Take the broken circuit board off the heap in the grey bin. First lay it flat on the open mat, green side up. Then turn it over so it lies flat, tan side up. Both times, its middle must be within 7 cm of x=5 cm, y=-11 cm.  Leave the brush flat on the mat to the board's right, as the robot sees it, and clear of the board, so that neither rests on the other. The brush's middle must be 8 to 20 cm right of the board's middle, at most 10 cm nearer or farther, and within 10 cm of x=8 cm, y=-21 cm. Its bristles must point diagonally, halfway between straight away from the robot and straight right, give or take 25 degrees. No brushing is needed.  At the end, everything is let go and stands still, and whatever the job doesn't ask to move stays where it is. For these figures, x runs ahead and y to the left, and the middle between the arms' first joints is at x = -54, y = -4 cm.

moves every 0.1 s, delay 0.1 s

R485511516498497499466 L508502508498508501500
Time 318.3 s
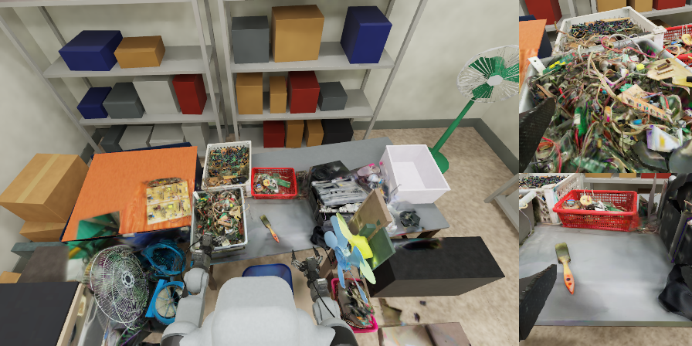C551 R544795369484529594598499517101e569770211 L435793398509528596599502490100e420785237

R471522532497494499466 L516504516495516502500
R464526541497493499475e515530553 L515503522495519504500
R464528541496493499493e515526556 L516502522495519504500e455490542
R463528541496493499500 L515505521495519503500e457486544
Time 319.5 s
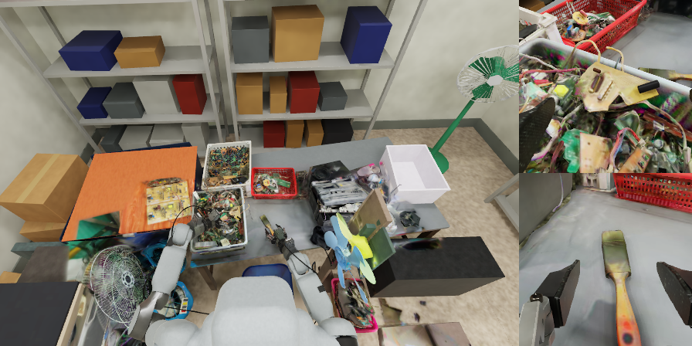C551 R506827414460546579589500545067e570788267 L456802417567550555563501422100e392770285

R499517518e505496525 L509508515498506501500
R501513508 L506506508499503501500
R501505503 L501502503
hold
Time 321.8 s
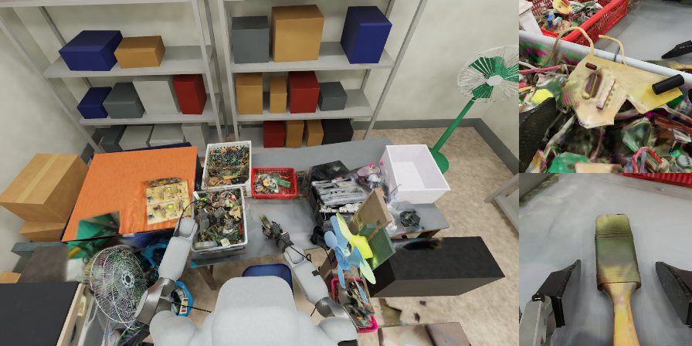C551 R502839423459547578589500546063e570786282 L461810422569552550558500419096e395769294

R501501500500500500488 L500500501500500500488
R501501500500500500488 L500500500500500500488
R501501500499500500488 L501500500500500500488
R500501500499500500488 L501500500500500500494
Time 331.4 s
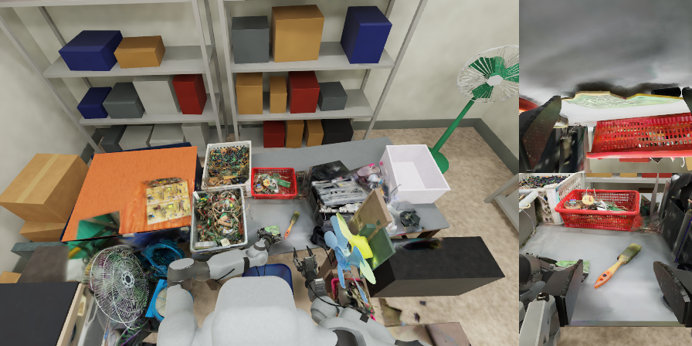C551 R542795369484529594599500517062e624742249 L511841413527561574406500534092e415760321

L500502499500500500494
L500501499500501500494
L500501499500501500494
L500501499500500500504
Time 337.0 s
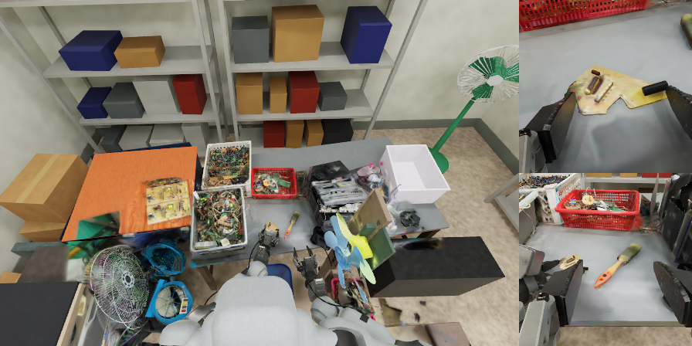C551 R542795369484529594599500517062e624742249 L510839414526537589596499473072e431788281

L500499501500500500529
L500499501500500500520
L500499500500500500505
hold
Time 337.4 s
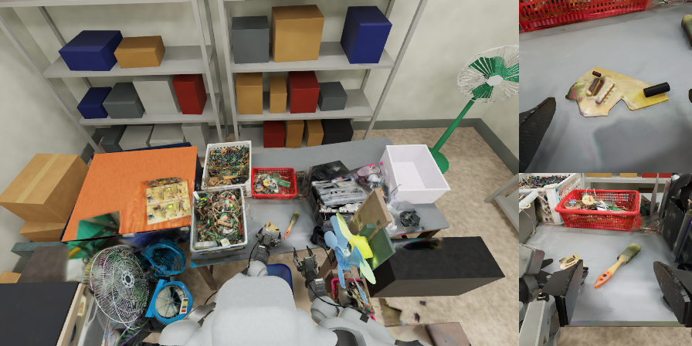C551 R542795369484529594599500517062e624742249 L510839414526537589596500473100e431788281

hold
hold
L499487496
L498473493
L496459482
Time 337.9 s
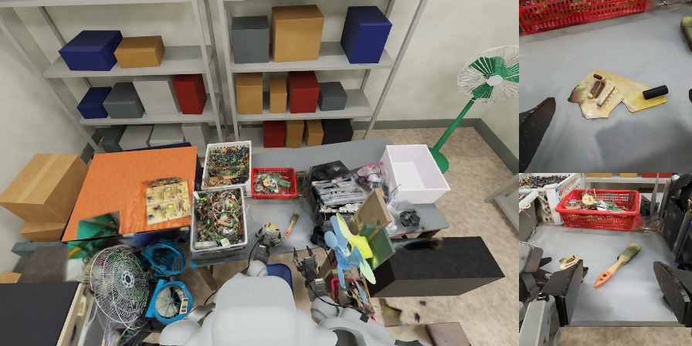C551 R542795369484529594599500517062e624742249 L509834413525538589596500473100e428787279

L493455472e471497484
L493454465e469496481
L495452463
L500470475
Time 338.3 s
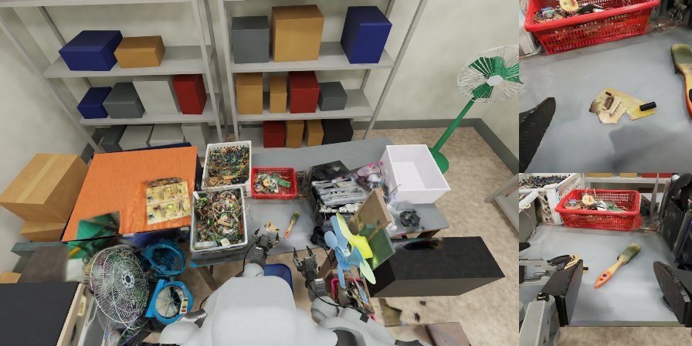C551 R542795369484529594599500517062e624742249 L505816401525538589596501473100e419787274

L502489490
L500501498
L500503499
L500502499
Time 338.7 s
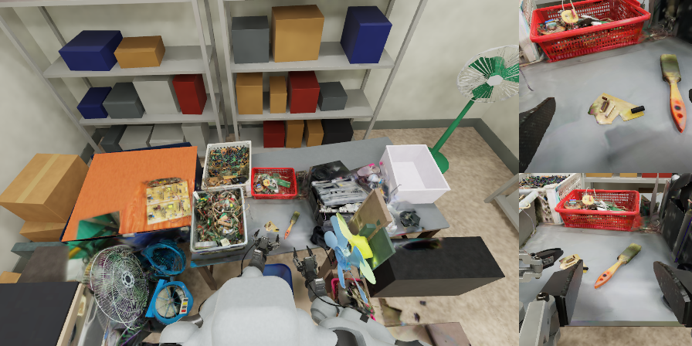C551 R542795369484529594599500517062e624742249 L505813399526537589596500473100e417786271

L500502499
L500502499
hold
hold
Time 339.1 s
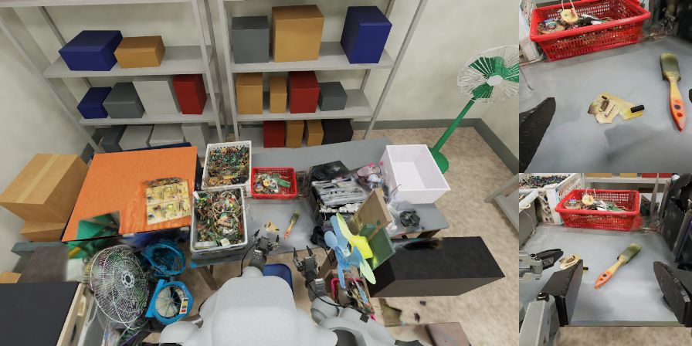C551 R542795369484529594599500517062e624742249 L505813399526537589596499473100e417786271

hold
hold
hold
hold
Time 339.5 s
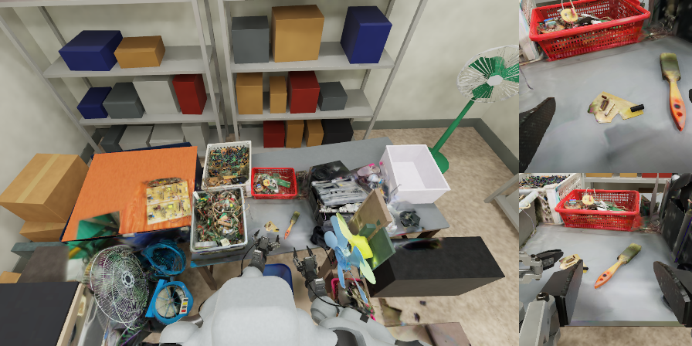C551 R542795369484529594599500517062e624742249 L505814399526537589596500473100e417786271

hold
hold
hold
hold
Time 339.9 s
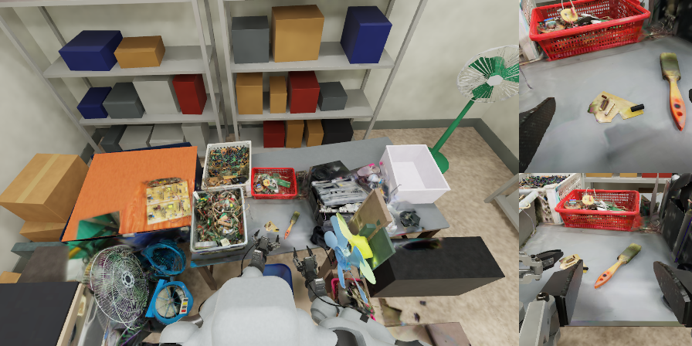C551 R542795369484529594599500517062e624742249 L505814399526537589596500473100e417786271

done
